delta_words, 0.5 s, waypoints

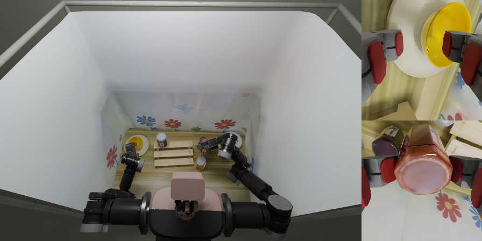R 178 1095 548, -16 92 36, -94 -3 -35, 57. L -371 1262 585, -11 85 52, -16 -53 83, 69. Camera 1314, 0 82 57, 100 0 0

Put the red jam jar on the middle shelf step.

R left 113 up 12 near 28 tipaway 1 ccw 30 tipleft 1 close 51 L right 5 up 31 near 16 tipaway 0 open 37
